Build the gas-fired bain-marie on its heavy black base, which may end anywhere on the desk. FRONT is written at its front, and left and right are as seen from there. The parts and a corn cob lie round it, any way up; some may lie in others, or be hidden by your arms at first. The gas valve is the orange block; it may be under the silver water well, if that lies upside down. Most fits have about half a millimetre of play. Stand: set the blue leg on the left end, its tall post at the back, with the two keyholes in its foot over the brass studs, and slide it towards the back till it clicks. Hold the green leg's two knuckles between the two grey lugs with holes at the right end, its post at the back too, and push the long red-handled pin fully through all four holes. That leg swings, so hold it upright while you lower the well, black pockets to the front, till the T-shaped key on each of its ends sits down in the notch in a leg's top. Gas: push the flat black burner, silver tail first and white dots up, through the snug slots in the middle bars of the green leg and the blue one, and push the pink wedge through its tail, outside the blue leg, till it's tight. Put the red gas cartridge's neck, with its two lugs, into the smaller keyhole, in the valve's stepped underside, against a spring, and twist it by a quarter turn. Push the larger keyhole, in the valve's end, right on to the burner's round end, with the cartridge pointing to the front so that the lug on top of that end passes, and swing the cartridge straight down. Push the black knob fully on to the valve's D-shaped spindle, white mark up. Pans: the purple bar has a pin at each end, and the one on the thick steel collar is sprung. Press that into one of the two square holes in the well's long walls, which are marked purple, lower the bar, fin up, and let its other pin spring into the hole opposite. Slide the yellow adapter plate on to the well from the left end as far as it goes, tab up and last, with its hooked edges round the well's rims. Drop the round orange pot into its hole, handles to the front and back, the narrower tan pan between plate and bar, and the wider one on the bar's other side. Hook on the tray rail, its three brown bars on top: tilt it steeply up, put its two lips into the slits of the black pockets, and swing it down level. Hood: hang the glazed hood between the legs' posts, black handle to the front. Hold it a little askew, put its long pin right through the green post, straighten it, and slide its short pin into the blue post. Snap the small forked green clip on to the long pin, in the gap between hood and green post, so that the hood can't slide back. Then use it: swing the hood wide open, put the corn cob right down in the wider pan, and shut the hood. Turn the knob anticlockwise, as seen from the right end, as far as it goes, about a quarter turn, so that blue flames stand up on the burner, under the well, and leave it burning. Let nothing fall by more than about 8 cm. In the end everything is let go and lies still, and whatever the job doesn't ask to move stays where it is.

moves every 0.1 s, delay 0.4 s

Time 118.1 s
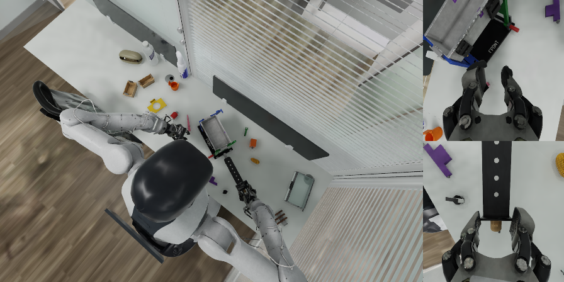C578 R546808248475581553589498545056e564694166 L464788323582555485467524409025e348711314

L544535477484484473500e540585446
L528524490489490485500
L516515497493493490500
L513513495493495492500
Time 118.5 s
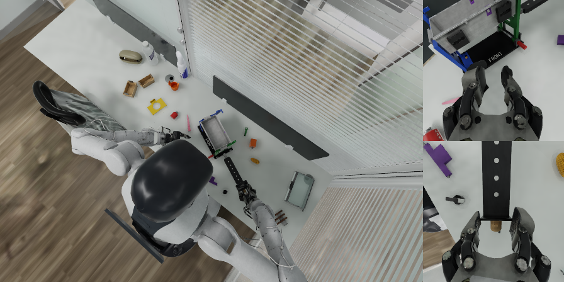C578 R546808248475581553589498545056e564694166 L472803316598518504502514401025e350733299

L506508497496497496500
L502504500
hold
hold
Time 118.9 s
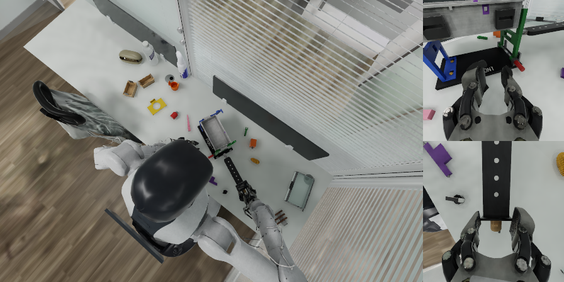C578 R546809248475581553589498545056e564694166 L481810313599501514514499401025e361753286

hold
hold
hold
hold
